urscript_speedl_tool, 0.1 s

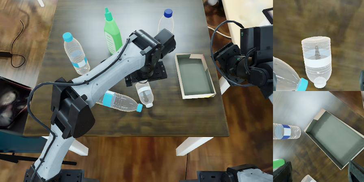R 269 522 351, -3 77 64, 61 52 -59, 68. L 22 640 357, -2 98 17, 97 -2 22, 98. Camera 749, -1 90 43, 100 1 0

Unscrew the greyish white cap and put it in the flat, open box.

speedl(in_tool([0.003, 0.014, -0.006, -0.01, 0.03, 0.08]), a=5) # right
rq_move(78) # right
speedl(in_tool([-0.020, 0.019, 0.025, 0.02, -0.02, -0.09]), a=5) # left
rq_move(0) # left
